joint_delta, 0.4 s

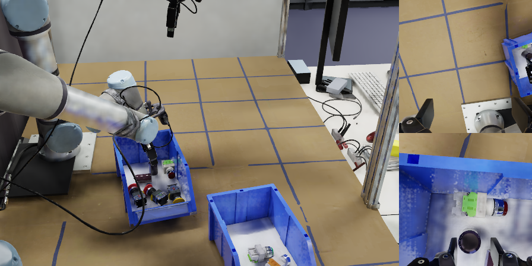R joints 139 -68 105 -141 -98 32, 338 175 97, 25 11 -96, 30 -95 -3, 42. L joints -70 -84 -79 -113 94 30, 423 408 435, -11 4 -99, -15 -99 -2, 88. Camera 374 -1120 990, 8 85 -53, 100 -9 0

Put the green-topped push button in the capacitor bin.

R472471490506515545540
